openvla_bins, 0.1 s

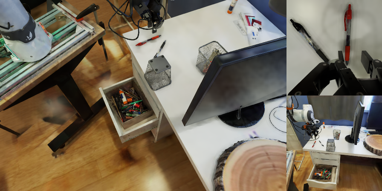R 41 -309 838, 0 47 88, -47 -78 41, 37. Camera 681, 1 -46 -89

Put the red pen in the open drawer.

127 132 134 128 128 128 105
